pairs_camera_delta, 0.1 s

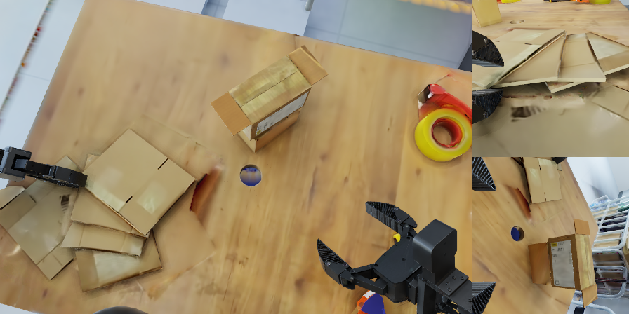R 175 111 698, -54 -42 73, 80 -52 29, 105. L -345 52 891, 78 28 56, -61 13 78, 29. Camera 906, 0 -28 -96

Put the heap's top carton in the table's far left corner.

L: position x=-1 y=-2 z=-7 rotation rx=-0.1 ry=+0.0 rz=+0.0 grip=-4
